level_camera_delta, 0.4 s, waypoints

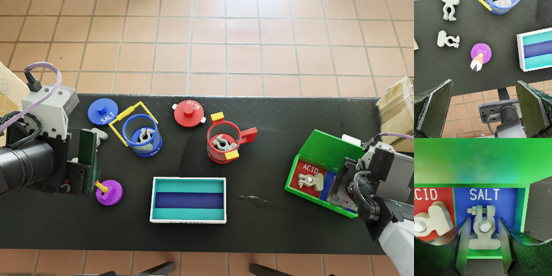R 337 673 132, 22 85 48, 92 -1 -39, 37. L -239 463 133, 11 85 51, 98 1 -22, 83. Camera 702, 0 93 38, 100 0 0

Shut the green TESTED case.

R495452488491500504498 L500500500500500500499
